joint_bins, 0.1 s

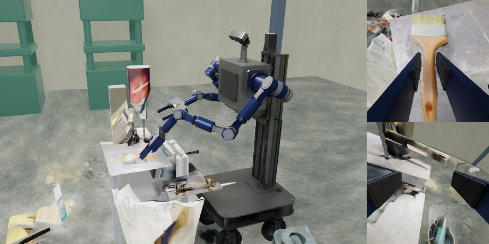R joints -137 69 119 -144 32 33 -15, 394 -402 259, 93 -1 -36, 10 -95 29, 86. L joints -121 -104 129 -72 8 68 -26, 653 111 218, 61 -19 -77, -30 -95 0, 24. Camera 982 1680 993, -32 -88 -34, -94 34 0

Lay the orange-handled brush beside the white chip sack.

128 128 128 128 128 128 128 255 128 130 127 129 127 126 129 0
